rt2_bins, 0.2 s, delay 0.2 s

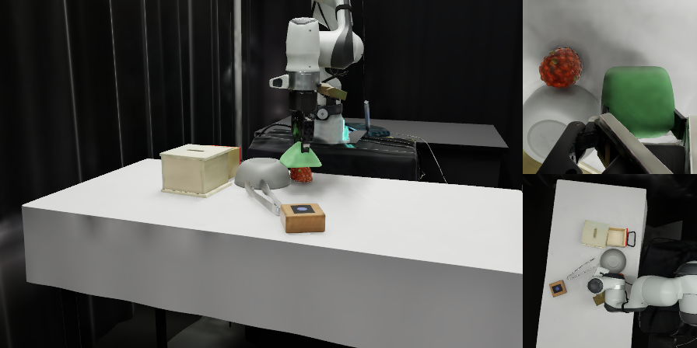R 510 47 116, 0 -1 -100, 87 50 -1, 69. Camera 1807 382 390, -92 -32 -24, -33 94 0

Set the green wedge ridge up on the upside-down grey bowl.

0 115 98 121 128 128 128 171
